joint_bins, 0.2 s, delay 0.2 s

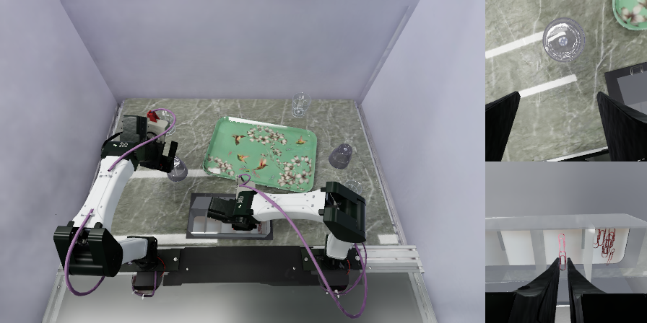R joints 75 99 68 -53 23 76, 113 -9 52, 40 -2 -92, -3 -100 1, 8. L joints -4 71 63 -48 8 12, 290 276 168, 54 -16 -83, -29 -96 -1, 86. Camera -178 6 948, 52 -1 -86, -1 -100 1

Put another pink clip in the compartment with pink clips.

128 125 139 113 128 128 56 128 128 128 128 128 128 255
